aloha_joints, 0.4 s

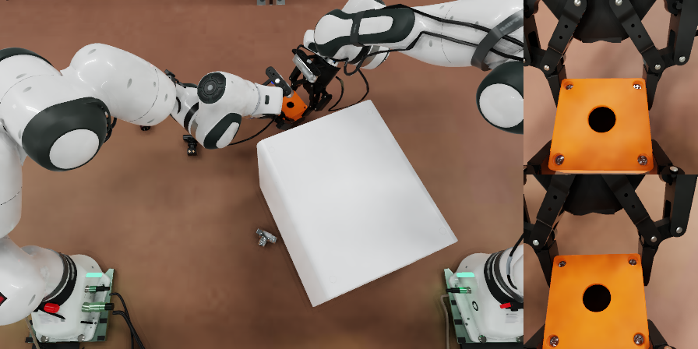R joints 24 41 10 -96 36 131 -116, 503 -66 56, -30 47 -83, 84 54 1, 76. L joints -41 39 -10 -117 0 189 12, 476 -24 61, 32 -48 -82, -84 -54 -1, 76. Camera -112 18 1019, 38 2 -93, 0 -100 -2
[-0.708, 0.672, -0.166, -2.036, 0.001, 3.294, 0.202, 0.85, 0.425, 0.716, 0.173, -1.681, 0.632, 2.288, -2.027, 0.85]

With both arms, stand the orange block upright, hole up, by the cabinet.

[-0.658, 0.636, -0.199, -2.121, 0.011, 3.337, 0.207, 0.40, 0.445, 0.742, 0.183, -1.643, 0.635, 2.268, -2.000, 0.40]
